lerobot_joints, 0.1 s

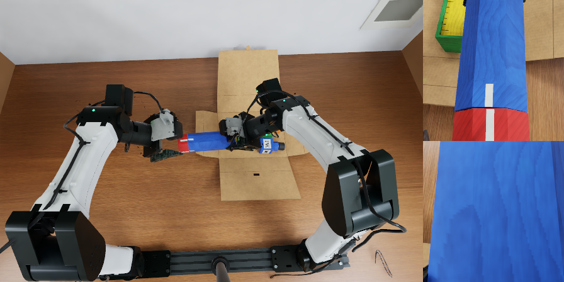R joints 14 108 76 -47 -46 -75, 340 -39 118, -4 73 -68, 100 6 1, 53. L joints -3 95 74 -59 47 81, 322 110 173, 8 -73 -68, -100 -6 -5, 77. Camera 68 20 797, 37 -1 -93, -4 -100 -1
{"right_j1.pos": 13.6, "right_j2.pos": 108.4, "right_j3.pos": 76.1, "right_j4.pos": -46.5, "right_j5.pos": -45.9, "right_j6.pos": -75.1, "right_grip.pos": 52, "left_j1.pos": -3.1, "left_j2.pos": 95.4, "left_j3.pos": 74.2, "left_j4.pos": -59.1, "left_j5.pos": 46.6, "left_j6.pos": 81.3, "left_grip.pos": 77}

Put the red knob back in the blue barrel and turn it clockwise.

{"right_j1.pos": 13.2, "right_j2.pos": 109.8, "right_j3.pos": 76.0, "right_j4.pos": -45.9, "right_j5.pos": -44.0, "right_j6.pos": -78.4, "right_grip.pos": 12, "left_j1.pos": -2.1, "left_j2.pos": 95.7, "left_j3.pos": 74.8, "left_j4.pos": -59.4, "left_j5.pos": 45.0, "left_j6.pos": 79.5, "left_grip.pos": 78}
